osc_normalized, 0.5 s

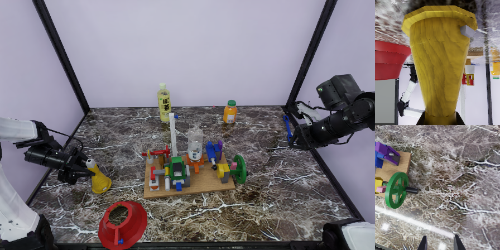R 237 -331 223, 42 21 -88, 27 -96 -10, 26. L 238 328 101, -1 -88 -48, 100 -1 0, 28. Camera -171 -6 653, 76 1 -65, 0 -100 -1

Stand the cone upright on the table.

[0.000, 0.000, 0.000, 0.000, 0.000, 0.000, 0.45, -0.002, 0.003, 0.004, 0.000, 0.000, 0.000, 0.62]
